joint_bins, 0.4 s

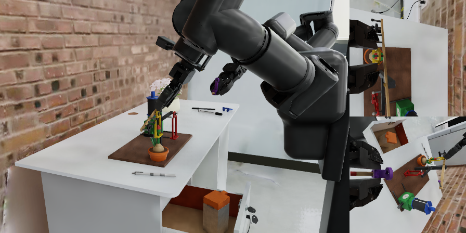R joints -50 -131 53 -137 -83 6 44, 320 -278 192, 40 68 -61, 86 -50 0, 18. L joints 44 134 68 -132 172 5 76, 423 101 201, 53 3 -85, 1 -100 -3, 30. Camera 55 958 423, 34 -90 -27, -94 -35 0

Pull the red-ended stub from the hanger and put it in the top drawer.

128 128 128 128 128 128 128 0 126 115 125 123 120 138 115 95
